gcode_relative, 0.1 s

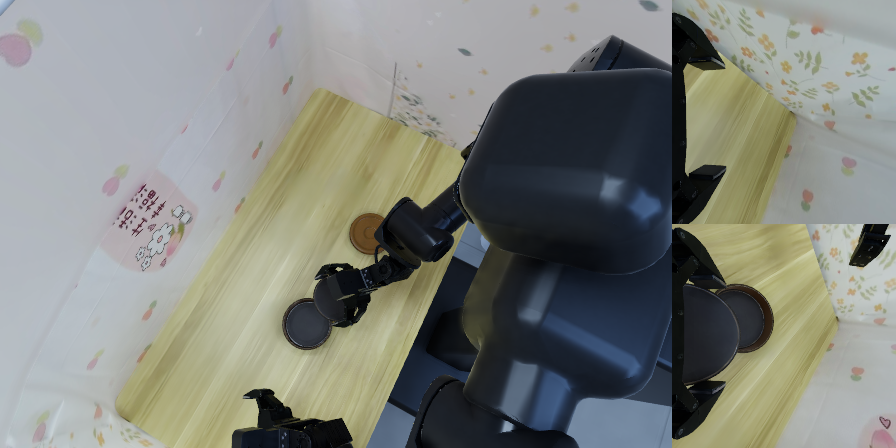R 263 143 82, 49 57 -66, 76 -65 0, 104. L 278 438 164, 67 38 -64, 49 -87 0, 107. Camera 185 221 1087, 14 -25 -96, -88 -48 0

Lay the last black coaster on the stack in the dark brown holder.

T1 G91 G1 X-0.1 Y3.1 Z-0.1 A0.0 B0.0 C0.0 S93.3
T2 G91 G1 X0.0 Y0.0 Z0.0 A0.0 B0.0 C0.0 S107.4
